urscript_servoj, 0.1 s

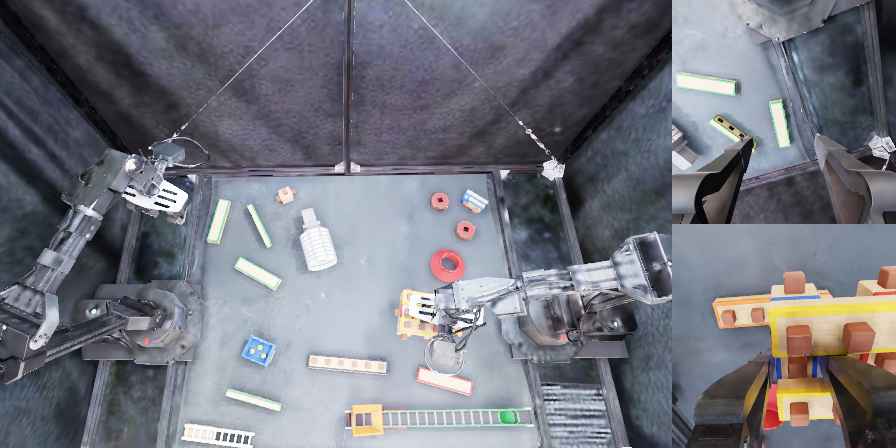R joints 2 -11 38 0 61 -78, -9 -192 97, 0 2 -100, 16 99 2, 31. L joints 69 -29 27 0 91 -2, 189 402 236, 0 0 -100, 34 94 0, 56. Camera -188 18 1056, 40 2 -92, 0 -100 -2
servoj([0.0323, -0.1884, 0.6645, -0.0039, 1.0611, -1.3618]) # right
rq_move(123) # right
servoj([1.2060, -0.5008, 0.4731, 0.0055, 1.5911, -0.0272]) # left
rq_move(14) # left

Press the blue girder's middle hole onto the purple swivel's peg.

servoj([0.0429, -0.1586, 0.6827, -0.0035, 1.0309, -1.3665]) # right
rq_move(255) # right
rq_move(13) # left
